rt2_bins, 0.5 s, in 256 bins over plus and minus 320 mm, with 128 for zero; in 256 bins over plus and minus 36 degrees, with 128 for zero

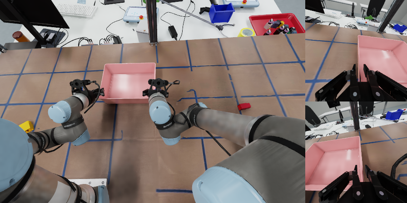R 565 -1 99, 71 9 -70, -3 -99 -15, 27. L 577 312 98, 70 -13 -70, -3 -99 15, 28. Camera 173 -25 802, 41 5 -91, -1 -100 -5

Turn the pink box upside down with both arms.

0 128 128 128 128 128 128 255 128 128 129 128 127 128 255
